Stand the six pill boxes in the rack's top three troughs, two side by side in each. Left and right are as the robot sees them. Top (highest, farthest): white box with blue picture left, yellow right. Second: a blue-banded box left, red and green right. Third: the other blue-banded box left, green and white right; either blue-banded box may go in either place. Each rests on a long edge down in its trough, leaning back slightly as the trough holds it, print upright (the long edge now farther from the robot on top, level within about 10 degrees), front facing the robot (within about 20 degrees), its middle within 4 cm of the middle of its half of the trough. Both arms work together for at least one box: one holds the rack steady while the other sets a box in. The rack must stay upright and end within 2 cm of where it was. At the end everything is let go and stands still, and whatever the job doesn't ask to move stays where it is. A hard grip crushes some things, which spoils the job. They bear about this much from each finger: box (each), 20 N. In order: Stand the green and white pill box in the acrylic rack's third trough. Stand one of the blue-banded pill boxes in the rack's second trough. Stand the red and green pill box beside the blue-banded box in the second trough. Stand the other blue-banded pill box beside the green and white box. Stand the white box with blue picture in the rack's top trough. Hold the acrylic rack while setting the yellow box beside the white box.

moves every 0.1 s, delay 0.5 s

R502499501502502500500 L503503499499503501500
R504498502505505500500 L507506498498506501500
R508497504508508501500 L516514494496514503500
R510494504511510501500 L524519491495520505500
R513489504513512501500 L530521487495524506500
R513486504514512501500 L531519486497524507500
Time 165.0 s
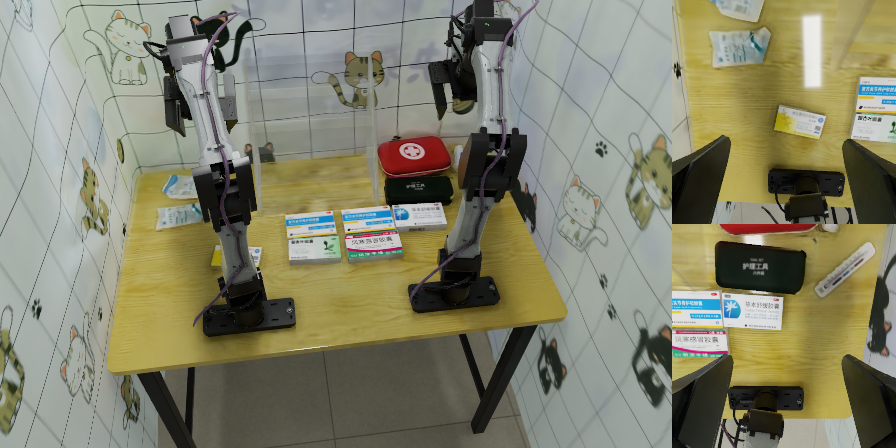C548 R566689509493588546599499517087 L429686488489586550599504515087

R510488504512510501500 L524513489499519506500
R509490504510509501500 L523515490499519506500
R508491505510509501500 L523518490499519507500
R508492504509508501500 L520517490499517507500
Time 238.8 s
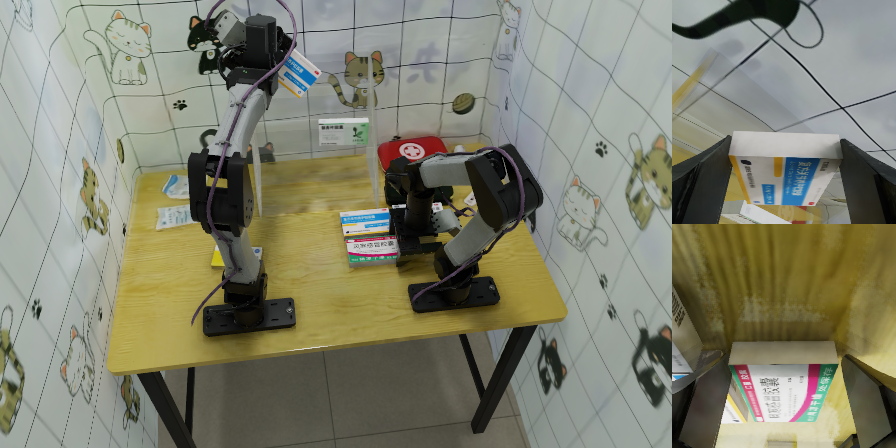C548 R536762469499600500512500401087 L461666537482518597566429526079

L504492512507504501500
L504493511507504501500
L504492511507504501500
L504492511506504501500
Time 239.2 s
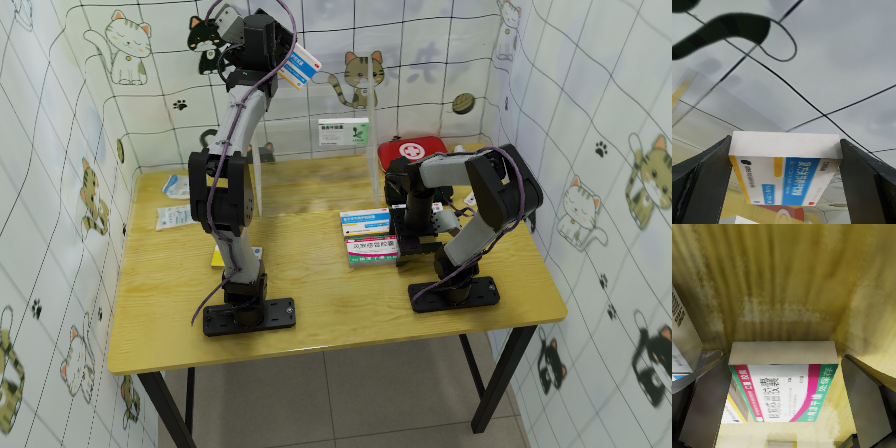C548 R536762469499600500512500401087 L461666539484514598568429521079

L504492510506504501500
L504491510506504501500
L504491509506503501500
L503492506505502501500
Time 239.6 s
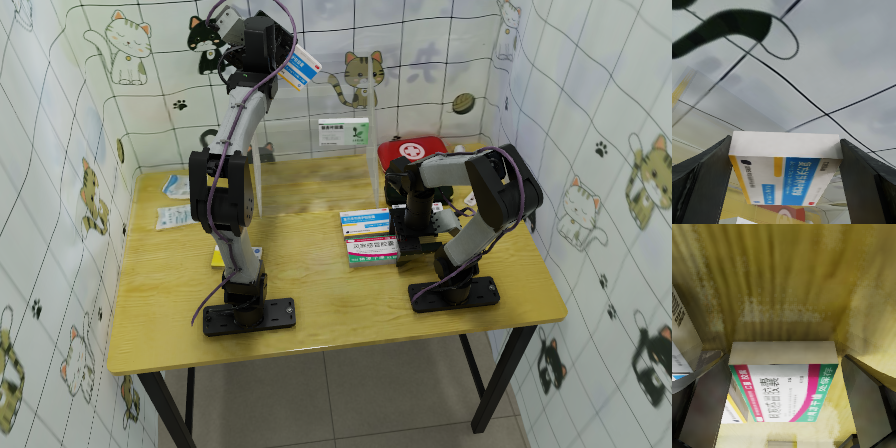C548 R536762469499600500512500401087 L461666539484513598568429520079

L502492503505501501500
L501494501503501500500
L500497501
hold
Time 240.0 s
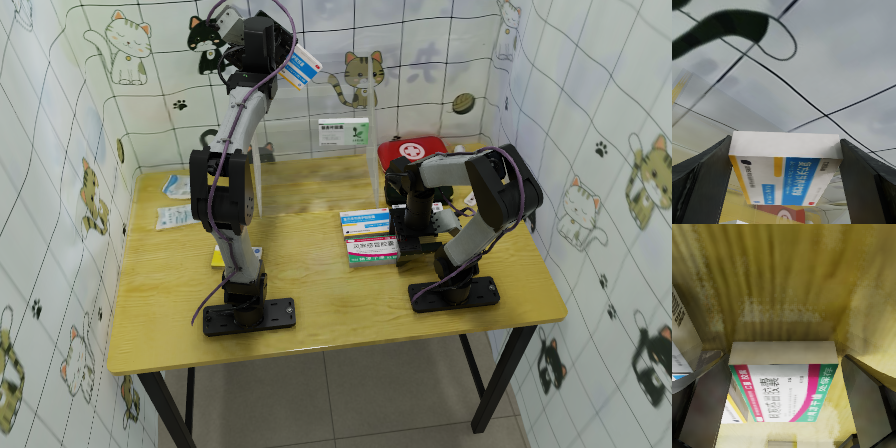C548 R536762469499600500512500401087 L462666541486511598568429518079

hold
hold
hold
R500500500500500500494 L499502500
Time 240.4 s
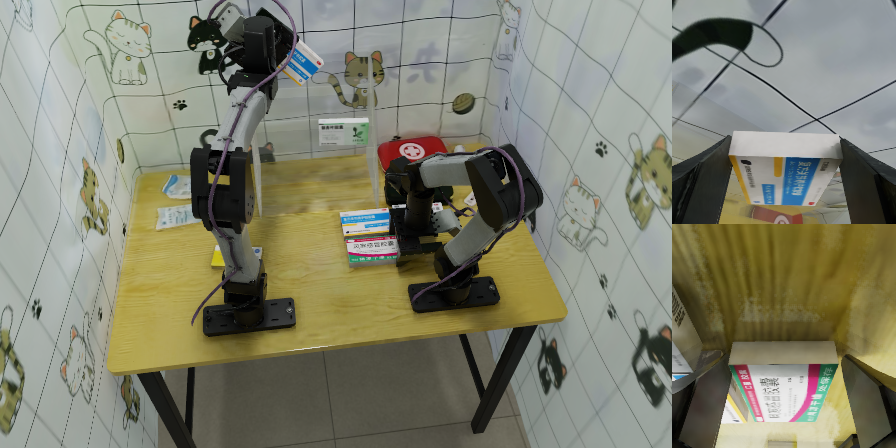C548 R536762469499600500512500401087 L462664542488507599569429514079

R500500500500500500494 L499503500
R500500500500500500489 L499508501500500498500
R500500500500500500489 L499512502
R500500500500500500489 L500514502
R500500500500500500489 L501511501500501497500
R500500500500500500494 L501510500501501497500
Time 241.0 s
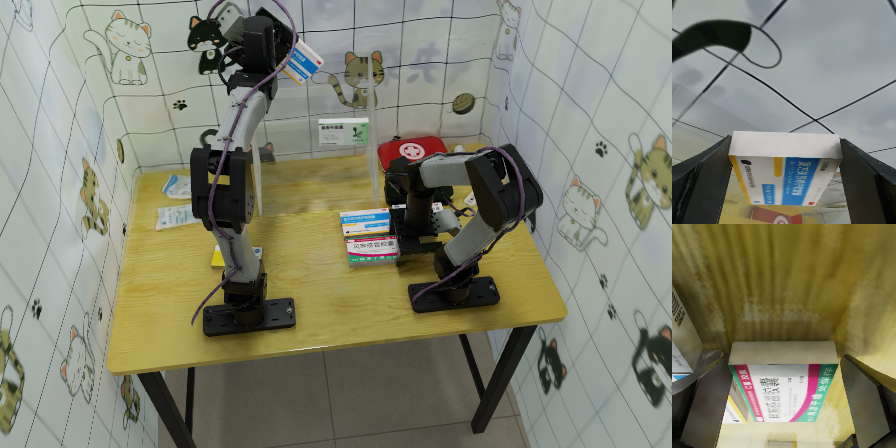C548 R536762469499600500512500401083 L462664542488507599569429514079

R500500500500500500494 L501512500502500497500
R500496500500500500494 L501517498501500497500
R500492500500500500504 L501517497502500497500
R500481501 L501515496503500497500
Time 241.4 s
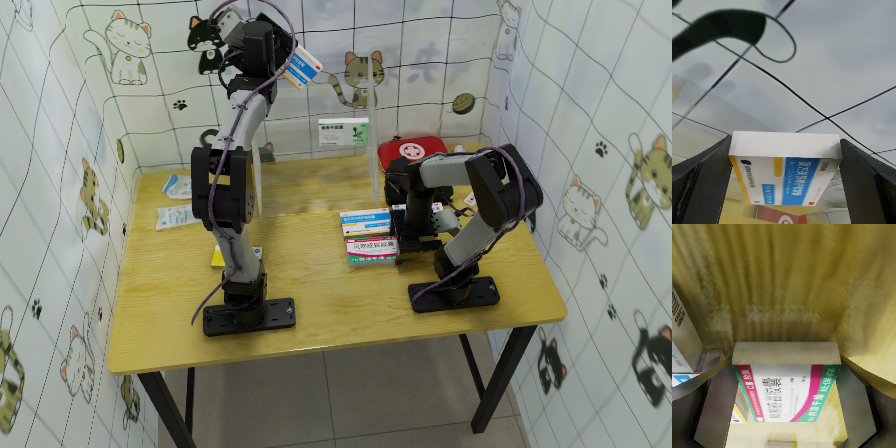C548 R536762469499600500512500401074 L462668543488508599569429515079

R499472501502500500500 L501512495504500497500
R497463508508497498500 L502509495505500497500
R497460512512495496500 L502507494506500497500
R497461517514494494500 L502502494506500497500
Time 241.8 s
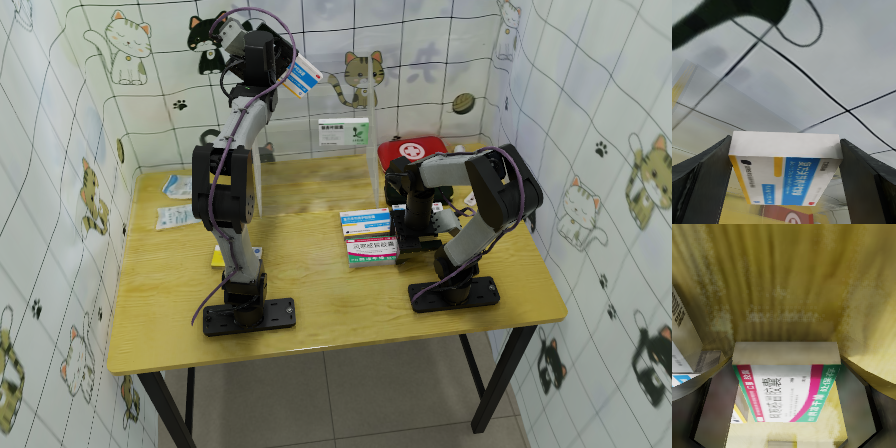C548 R536762469499600500512500401074 L462677543488511599569430516079

R498463522515495493500 L502498494506500497500
R499466524515496492500 L502500493503500497500
R498465526516496492500 L502502494
R497465527516495492500 L502503494
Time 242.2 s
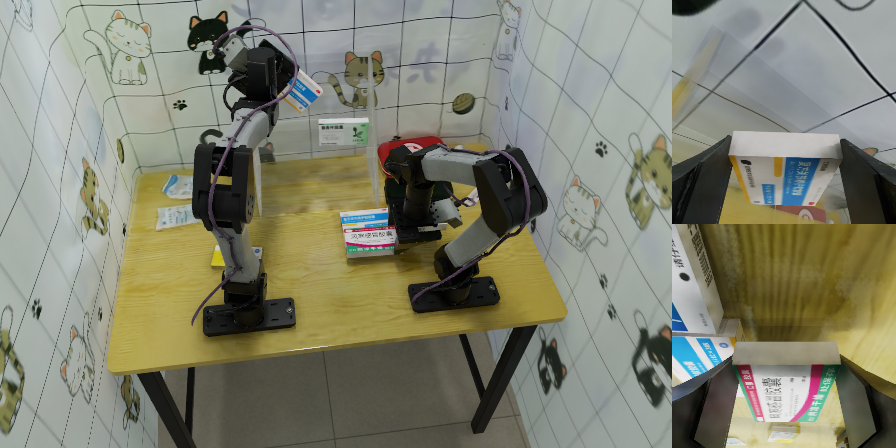C548 R534754472498600505514505401074 L462685543488512599569430517079

R497465529517495492500 L502504494
R499477521512496493500 L502504494
R499476522512496493500 L502504494
R498473524513495493500 L502504495
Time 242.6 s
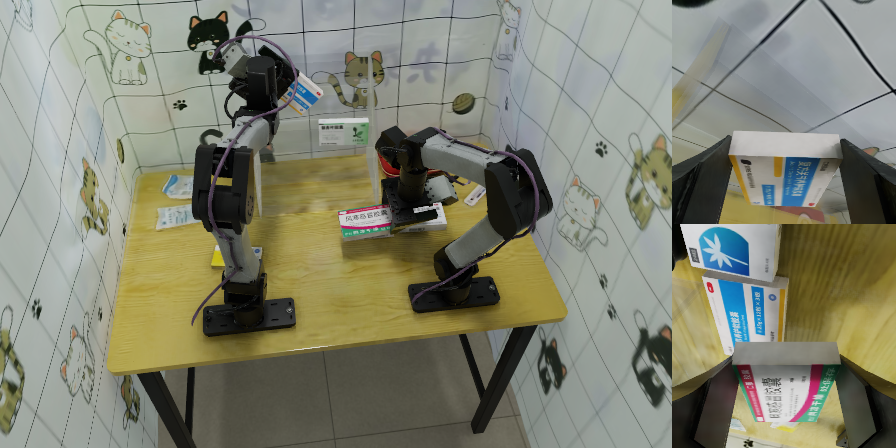C548 R531741480501597523522522405074 L462686543488507599568428513079

R494465530516494493500 L502504495
R495473524514495494500 L501503495
R495473524514495493500 L500503495
R494472527515494493500 L500503497
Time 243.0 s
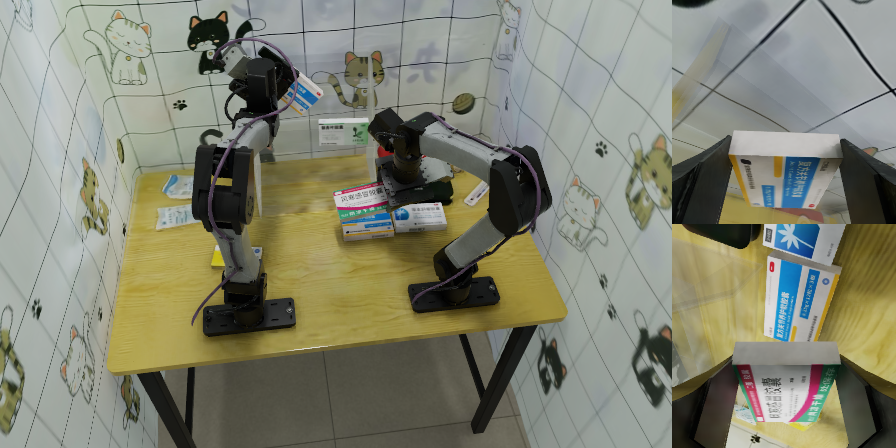C548 R529732487503594535526533409074 L462686543488506599568428513079

R491464533517493493500 L500503498
R494470527515495495500 L499503499
R492469528516495496500 L499502499498500501514
R490466531518494496500 L499502499499500501510
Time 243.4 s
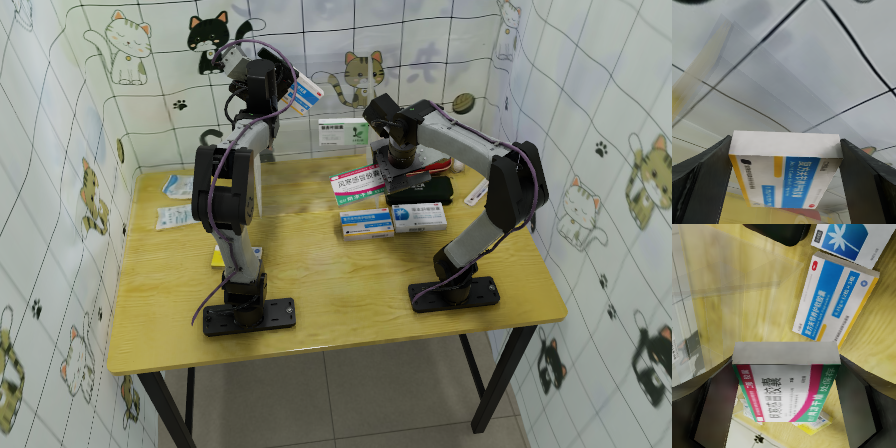C548 R527724493505589545532542415074 L462687542488506599567427512079

R486458537520493496500 L499502500499500501507
R487465532518495497500
R487464532518495497500 L499500501
R487463533519495496500 L498500501
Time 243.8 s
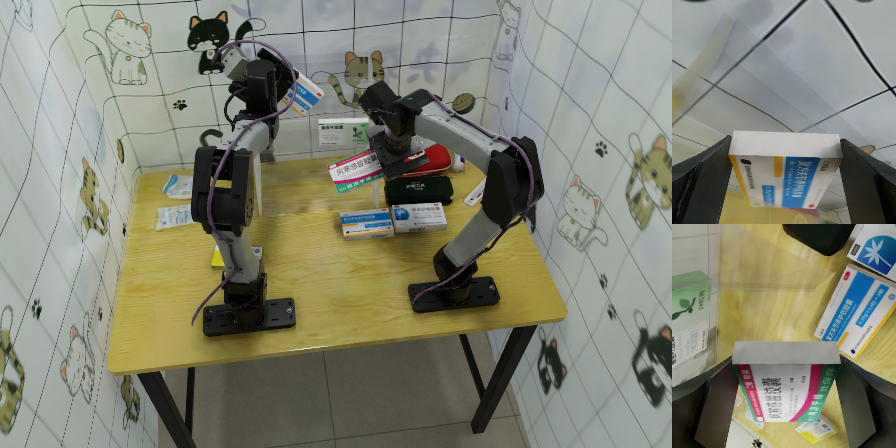C548 R525716499507584554539548421074 L462687542488506599567427513079

R485455539521494497500 L497500500
R487462532519496498500 L498500500
R488461532519496498500 L497500500
R488458534520496498500 L496500499
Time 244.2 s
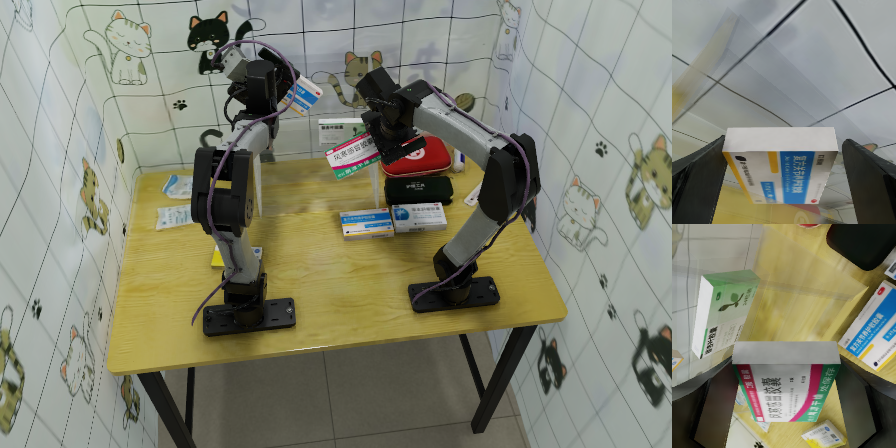C548 R523708506506576564545555430074 L462687541488508599567427514087

R487458534519496498500 L496500499
R487453537521495499500 L495499493
R487451538522495498500 L495499488
R487449539523495498500 L494498478
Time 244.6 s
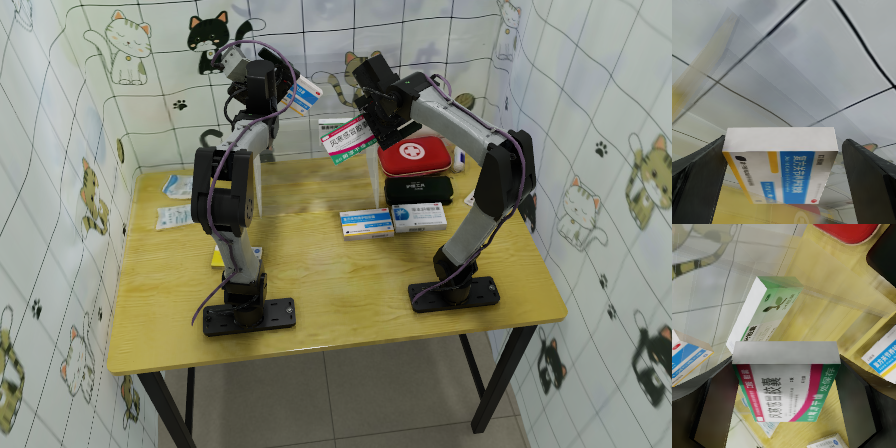C548 R520700512505568573552561440074 L462687541488508599567427514087

R488447541523496499500 L494497472
R490450537522497500500 L493495470
R491452534521498500500 L493492472500502501500
R492454531520498500500 L492496473496505505500
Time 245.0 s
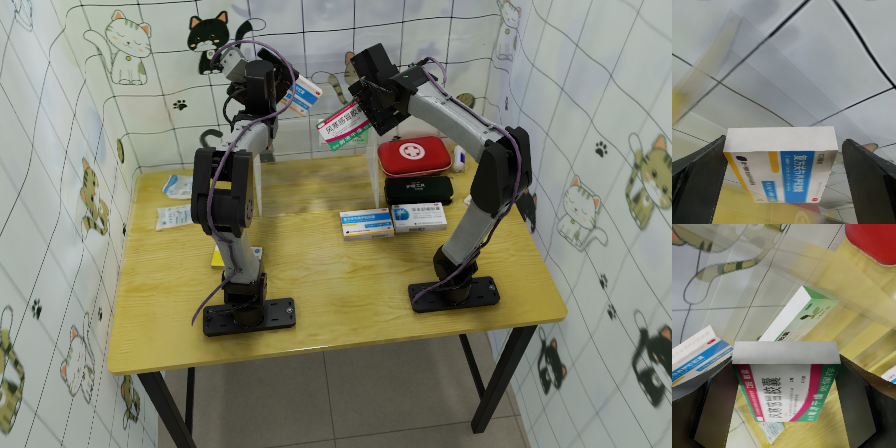C548 R516692520501557582559566454074 L461687540488508599567427514087

R492454530519498501500 L491503473491509508500
R494456529518498502500 L489515470487513511500
R494458526517498502500 L489524467484516512500
R494463520515498503500 L495520474487515510500
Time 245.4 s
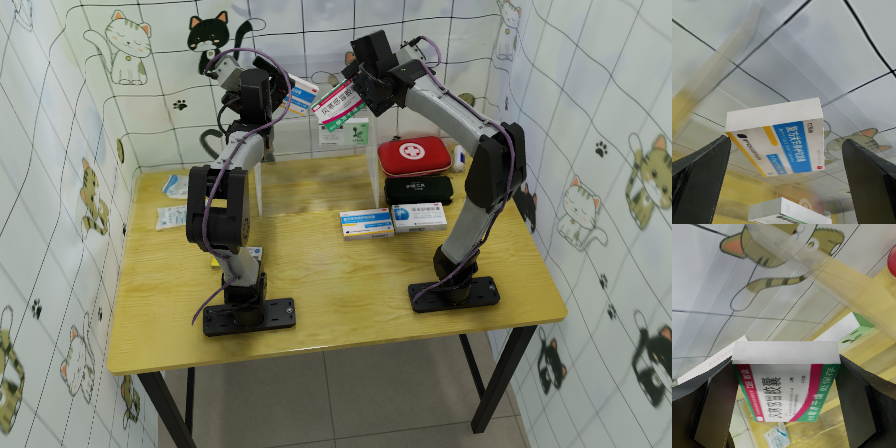C548 R513684527497547588564569466074 L459687531488508599567427515087

R492466518514498503500 L498522472487516510500
R492467517514497504500 L498523470487518511500
R493468516513498504500 L496518473489515510500
R494468516513498504500 L495518470489516511500
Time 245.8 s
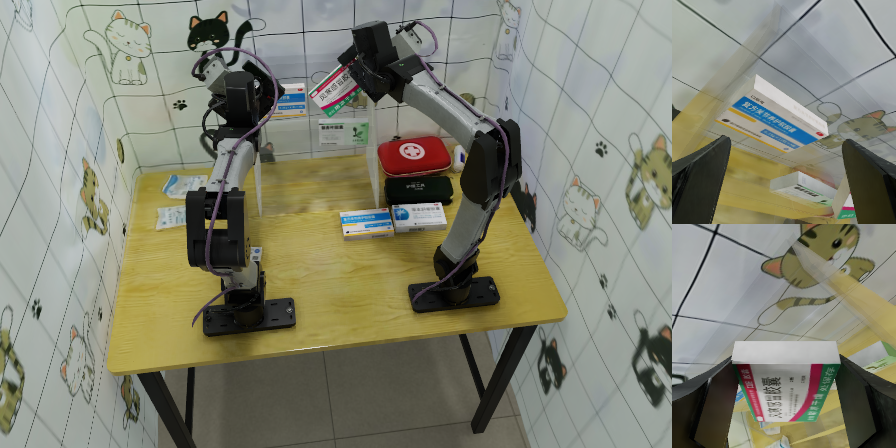C548 R511677533496537593567570475074 L453687522492516598571432517087

R494467517513498504500 L495519468488518511500
R494468516513498505500 L494514472490516510500
R494467516513498505500 L494512470490517510500
R493467515514497504500 L495510469490519511500
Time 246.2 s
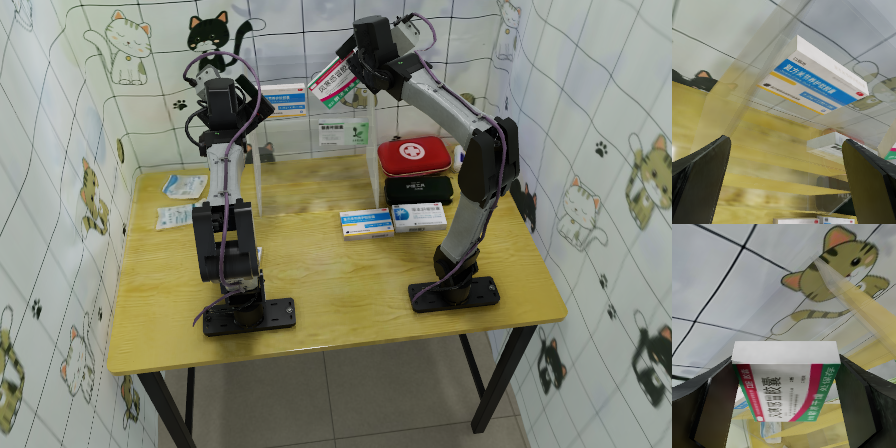C548 R510673536494532595569570481074 L449695513500530595579441518087

R494467515513497504500 L494506473493517510500
R494469515514497504500 L494509471491518511500
R494470516514497504500 L494513469490519511500
R494471514514498505500 L494511473491517509500
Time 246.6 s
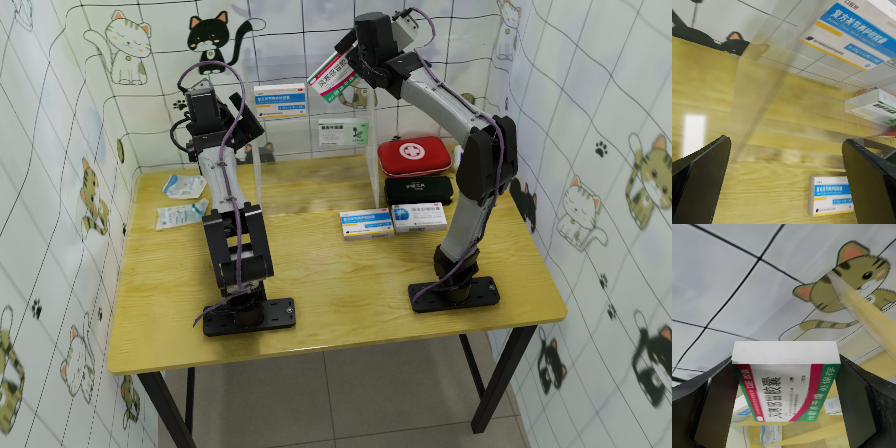C548 R509671539493527596570570485074 L445703503508545589585450518087

R494475514513497504500 L492515471489517509500
R494479514512497504500 L492518469488518509500
R495482513511498503500 L492514473490516508500
R495488512509498503500 L492516471489517508500
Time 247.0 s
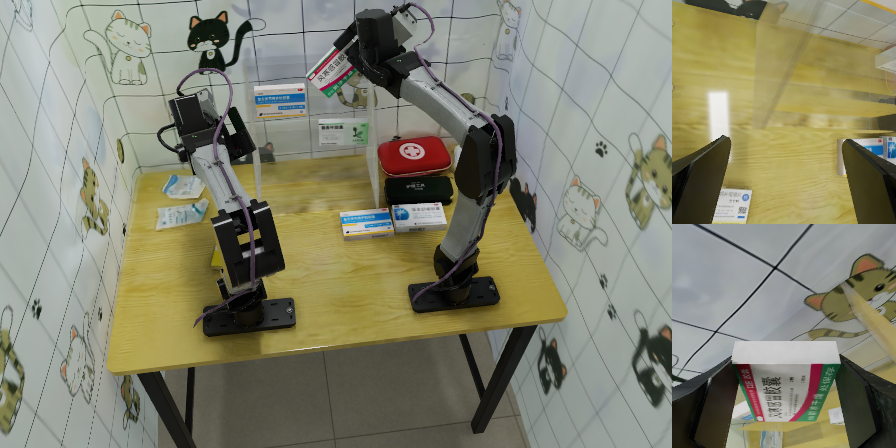C548 R508668541491522597571570491074 L440708493514557581592462511087

R496493510508499503500 L491517469488518509500
R497495509507499503500 L491514473490516508500
R497497508506499503500 L490515471489516508500
R498495508507499504500 L487517468487516510500
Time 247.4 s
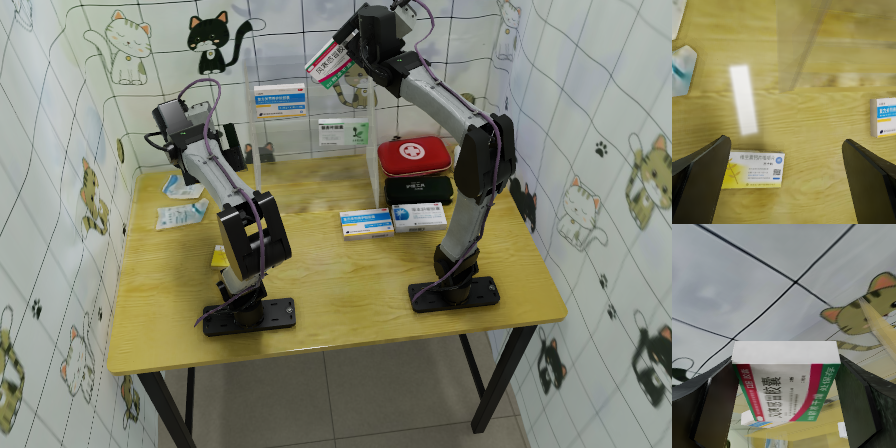C548 R508665543489516598571570496074 L436714484517567572595471505087

R498494508507499504500 L486516471488514509500
R498493507506500504500 L485518467486514510500
R498490506507500504500 L483520464485515510500
R498489506507500504500 L486519467485513509500
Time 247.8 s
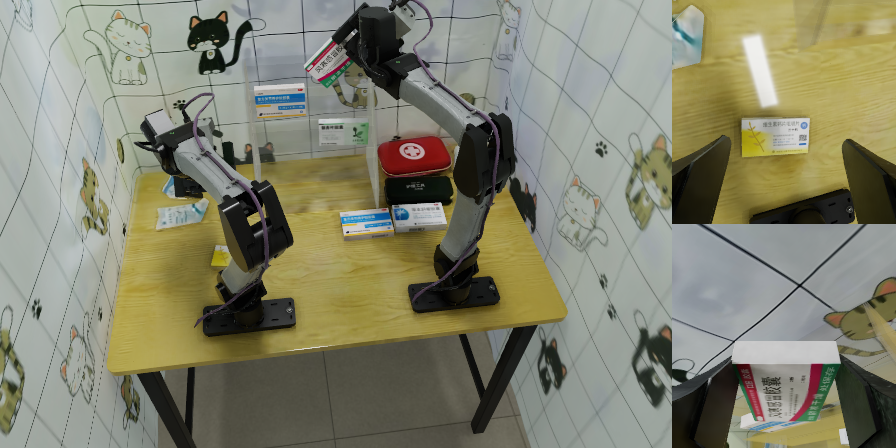C548 R507665544488515598571570498074 L433719475520576562598478495087

R498490506507500504500 L486523464483514508500
R498490506506500504500 L487527460482515508500
R499490506506500503500 L489526462483513506500
R499490506506500503500 L489525462483513506500
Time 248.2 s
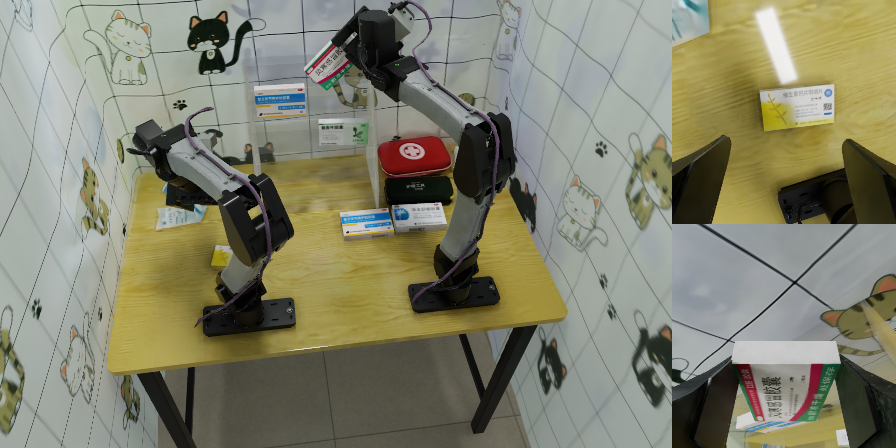C548 R507667545488515598571570498074 L429724467518584552598487485087

R499490506506500503500 L490522465484513506500
R499491505505500503500 L490521466484512505500
R499492504505500503500 L492517472486510504500
R498493503504499503500 L493513476487509504500
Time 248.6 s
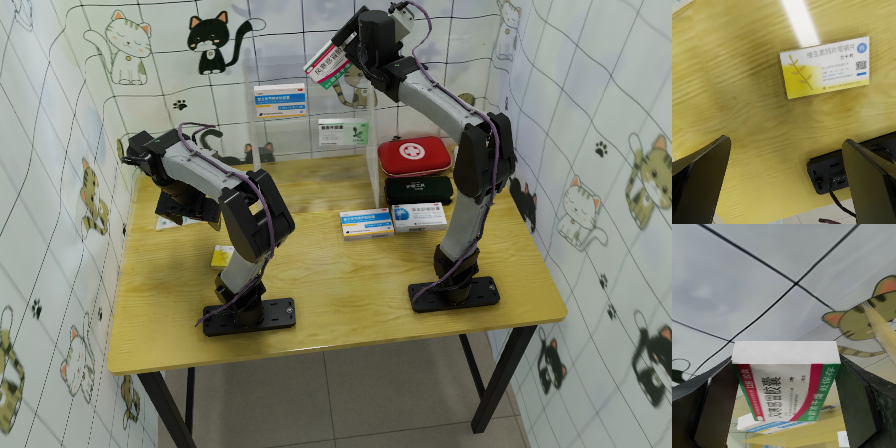C548 R507667545488514598571570499074 L423731457513592538597497474087

R498495502502499502500 L494512479488508504500
R499496501 L495511481489507503500
R499498500 L494509483490506503500
R500498500 L494508485492506503500
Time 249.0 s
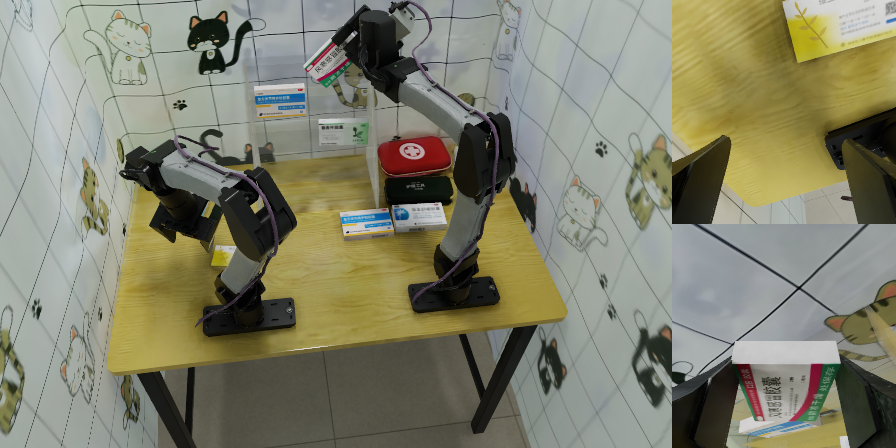C548 R507665546488511599570571501074 L419736449509596526594500465087

R500497500 L494508486492505503500
R500497499 L494508487492505503500
R500497499 L494506488493505504500
R500497499 L495505490494504503500
